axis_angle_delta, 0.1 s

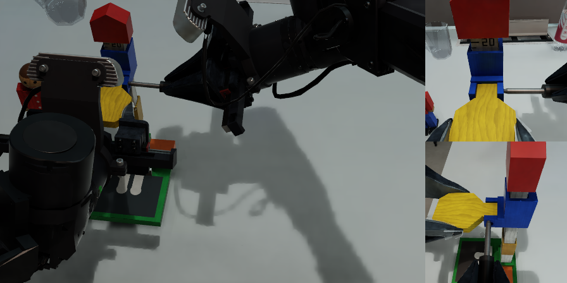R 409 42 178, 4 88 -48, 100 -4 1, 12. L 372 112 171, 96 -4 -26, -5 -100 -1, 45. Camera -31 -29 623, 63 5 -77, 7 -100 0

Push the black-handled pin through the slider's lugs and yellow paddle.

right position: 0.1 0.4 -0.2; rotation: -0.54 0.49 -0.69 0.4; gripper: 0.0
left position: 0.0 0.1 0.0; rotation: 0.22 0.03 -0.97 0.2; gripper: 0.0
